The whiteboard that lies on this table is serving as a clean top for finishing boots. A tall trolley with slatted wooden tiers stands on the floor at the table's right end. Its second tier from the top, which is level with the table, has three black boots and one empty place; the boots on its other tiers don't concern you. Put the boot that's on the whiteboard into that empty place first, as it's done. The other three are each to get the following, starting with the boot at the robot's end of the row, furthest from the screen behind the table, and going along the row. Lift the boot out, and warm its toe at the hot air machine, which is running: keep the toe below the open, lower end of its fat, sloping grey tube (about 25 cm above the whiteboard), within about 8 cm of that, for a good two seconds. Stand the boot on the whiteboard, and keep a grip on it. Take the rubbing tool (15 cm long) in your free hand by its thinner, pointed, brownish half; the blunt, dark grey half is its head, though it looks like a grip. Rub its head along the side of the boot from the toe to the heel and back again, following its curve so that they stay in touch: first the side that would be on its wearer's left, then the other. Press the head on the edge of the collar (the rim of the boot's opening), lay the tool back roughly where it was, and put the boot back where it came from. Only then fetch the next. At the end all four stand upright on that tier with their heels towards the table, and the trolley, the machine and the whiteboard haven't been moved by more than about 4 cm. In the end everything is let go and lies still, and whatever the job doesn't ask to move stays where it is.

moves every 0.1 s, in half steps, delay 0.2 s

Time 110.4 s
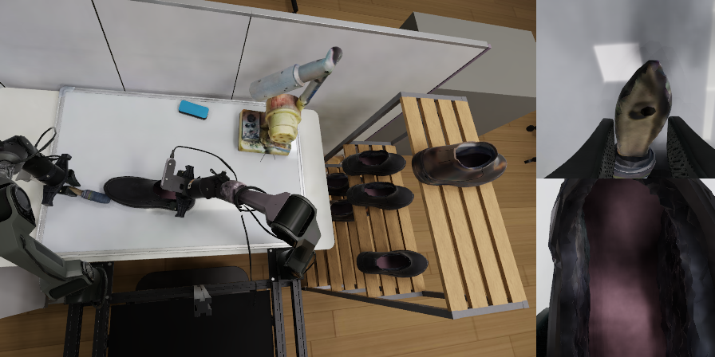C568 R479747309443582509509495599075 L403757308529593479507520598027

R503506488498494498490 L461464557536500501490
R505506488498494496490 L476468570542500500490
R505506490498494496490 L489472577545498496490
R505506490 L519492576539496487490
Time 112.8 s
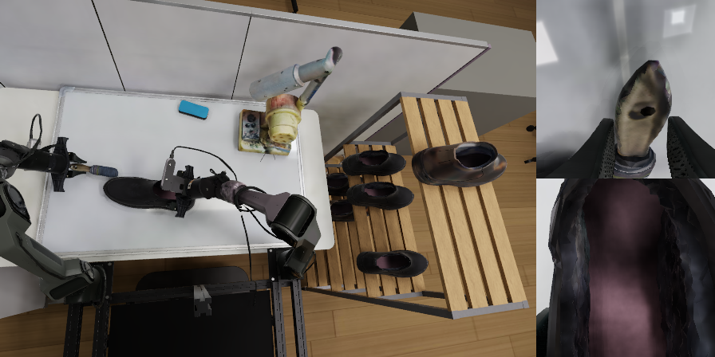C568 R479747309443582509508495600075 L405758328541589518498481598027

R505506490
R505506490
R505506490 L501502488500500504490
R505506490 L502502474499502508490
R505506490 L509502485499508506490
R505506490 L512502503499514506490
R505506488 L526502518500526504490
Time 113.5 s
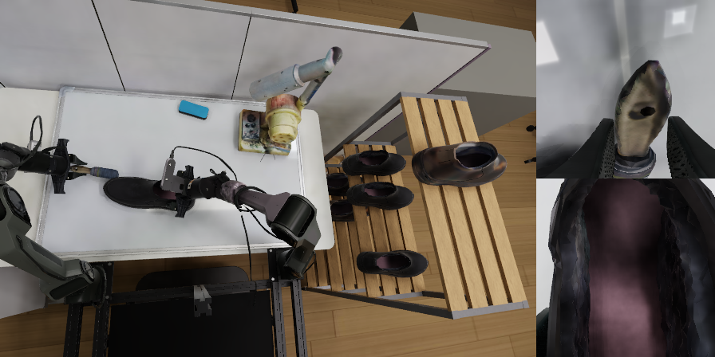C568 R479747309443582509508495600075 L406757326541589518498481598027

R505506490 L538502527500534504490
R505506490 L548502528498538502490
R505506490 L550502526498538502490
R505506490 L554502521498538502490
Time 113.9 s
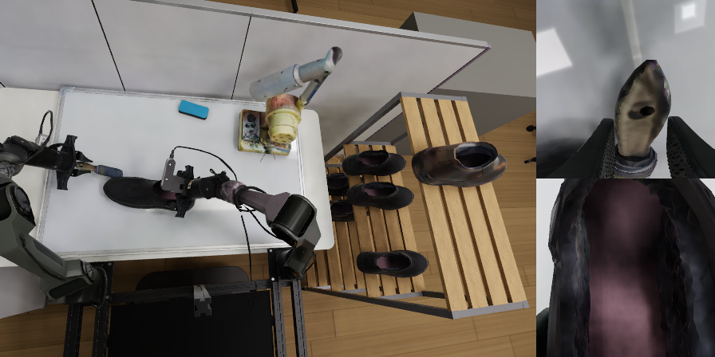C568 R479747309443582509508495600075 L411756330541590514510480598026

R505506490 L559502517498538502490
R505506490 L561504513498538500490
R505506490 L563504510496536500490
R505506490 L562504501496532500490
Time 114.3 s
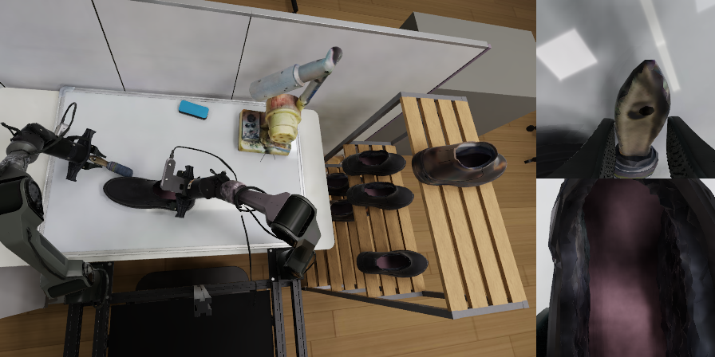C568 R479747309443582509508495600075 L420755335542590506529480594026

R505506490 L562504497496530502490
R505506490 L563504493496526502490
R505506490 L563504491496526502490
R505506492 L561504487496520500490
